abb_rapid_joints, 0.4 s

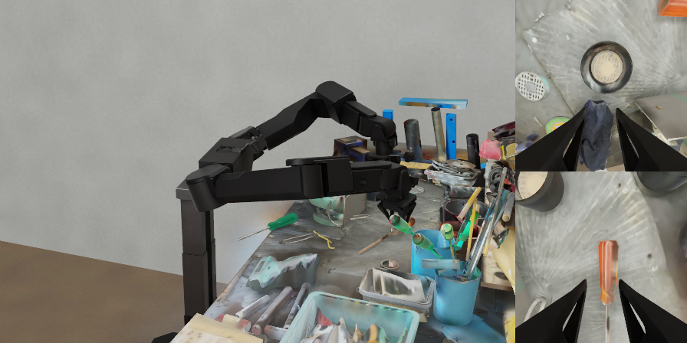R joints -110 28 112 -73 -109 17 67, 665 -108 35, 15 25 -96, 85 -53 -1, 47. L joints 119 -26 -110 86 118 24 -78, 617 104 82, 11 -6 -99, -51 -86 0, 44. Torso joints 100. Base. Camera 639 -1829 800, -21 91 -34, 97 23 0
T_ROB_R: MoveAbsJ [-110.2,27.5,111.9,-72.6,-109.5,17.5,67.1], vmax, fine, tool0;
T_ROB_R: g_MoveTo 47.1;
T_ROB_L: MoveAbsJ [118.6,-25.6,-110.1,86.0,117.8,24.1,-77.8], vmax, fine, tool0;
T_ROB_L: g_MoveTo 43.7;
Set_torso [100.0];
Set_base [0.0,0.0,0.0];

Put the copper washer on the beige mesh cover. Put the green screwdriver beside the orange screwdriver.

T_ROB_R: MoveAbsJ [-110.5,27.5,111.8,-72.6,-109.5,17.5,67.1], vmax, fine, tool0;
T_ROB_R: g_MoveTo 48.5;
T_ROB_L: MoveAbsJ [118.8,-25.7,-110.1,86.0,117.9,24.1,-77.8], vmax, fine, tool0;
T_ROB_L: g_MoveTo 43.5;
